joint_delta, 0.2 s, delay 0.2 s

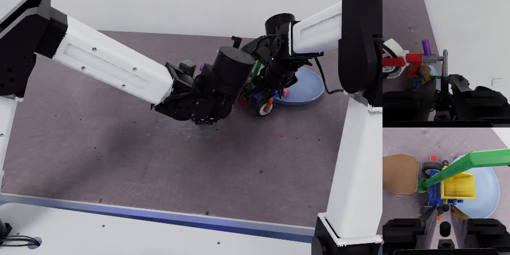R joints 14 104 71 -22 5 -27, 449 -201 74, 56 6 -83, 55 -77 31, 21. L joints -63 118 79 19 -58 -94, 370 -100 178, 98 -6 -20, 19 -22 96, 26. Camera -250 -122 550, 74 13 -66, 17 -99 -1

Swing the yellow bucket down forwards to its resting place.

R505447494452502504501 L468470471484472478501
